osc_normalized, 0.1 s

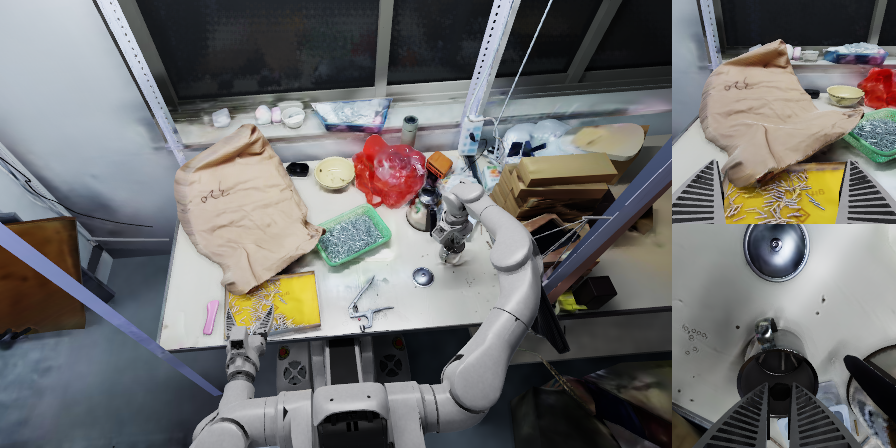R 620 -427 103, 14 -19 -97, 82 58 0, 20. L 361 269 221, 93 2 -37, 2 -100 -1, 119. Camera -136 13 1378, 56 -1 -83, -7 -100 -3

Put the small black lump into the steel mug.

[0.001, 0.001, -0.036, 0.000, 0.000, 0.000, 0.78, 0.000, 0.000, 0.000, 0.000, 0.000, 0.000, -0.98]
